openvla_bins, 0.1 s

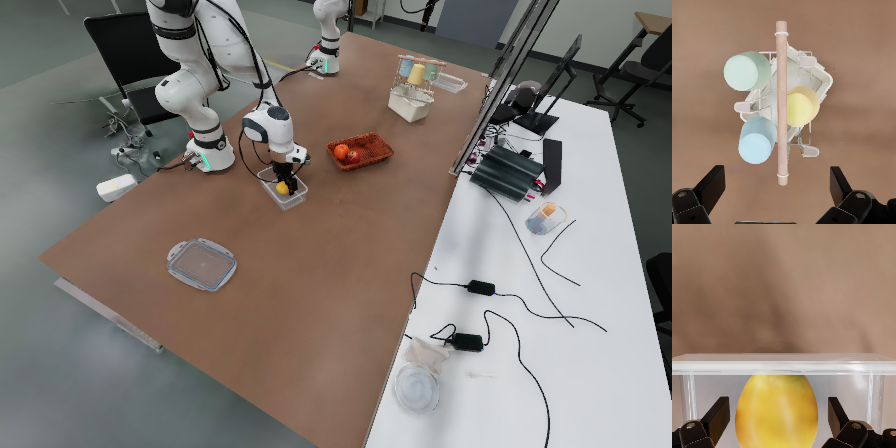R -214 -153 1143, -8 59 81, 63 66 -42, 84. L 418 -932 1271, -7 58 81, -34 75 -57, 88. Camera 868, 7 -59 -81

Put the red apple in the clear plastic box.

129 120 117 128 128 128 242 128 128 128 128 128 128 255
